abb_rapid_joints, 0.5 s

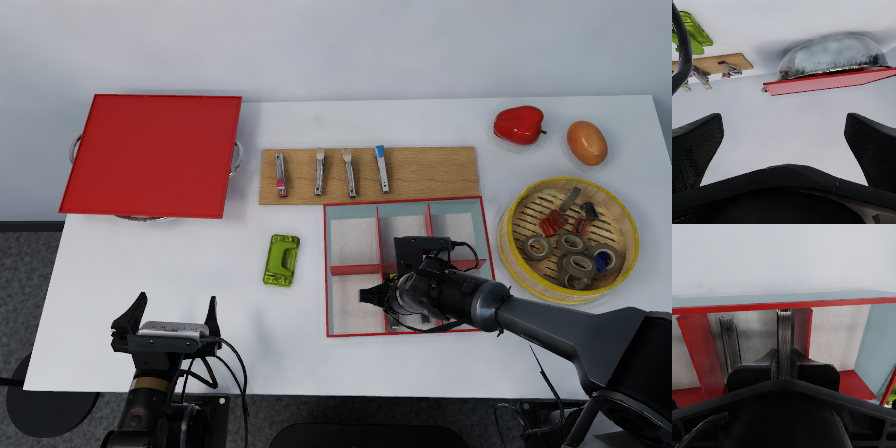R joints 53 98 -51 -5 34 55, 208 -38 44, 17 16 -97, -4 99 15, 12. L joints -1 -1 1 3 25 2, 173 299 145, 93 3 -37, 2 99 12, 100. Camera 10 15 854, 38 6 -92, 2 -100 -5
T_ROB_R: MoveAbsJ [53.2,98.3,-50.7,-4.9,33.6,54.9], vmax, fine, tool0;
T_ROB_R: g_MoveTo 12.2;
T_ROB_L: MoveAbsJ [-1.5,-1.0,0.7,3.4,25.4,1.8], vmax, fine, tool0;
T_ROB_L: g_MoveTo 99.8;

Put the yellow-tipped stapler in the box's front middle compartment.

T_ROB_R: MoveAbsJ [53.1,97.9,-50.1,-5.2,34.2,54.8], vmax, fine, tool0;
T_ROB_R: g_MoveTo 24.7;
